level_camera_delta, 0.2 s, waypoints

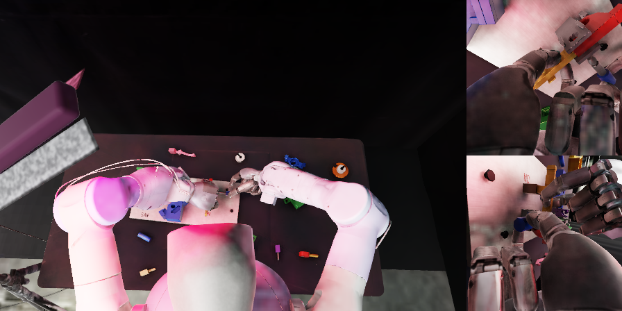R -17 1141 359, -70 54 -47, -7 -71 -70, 14, tips -47 -78 196, -45 -99 196, -28 -74 101, -8 -76 93, 11 -84 84. L -95 1146 335, 6 94 33, 100 -4 -9, 6, tips -42 88 189, -43 102 189, -28 79 96, -7 80 91, 12 87 82. Camera 1201, 0 91 41, 100 0 0

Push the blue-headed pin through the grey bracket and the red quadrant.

R491501502500500500486t500500500 L499500499501500500494t500499500
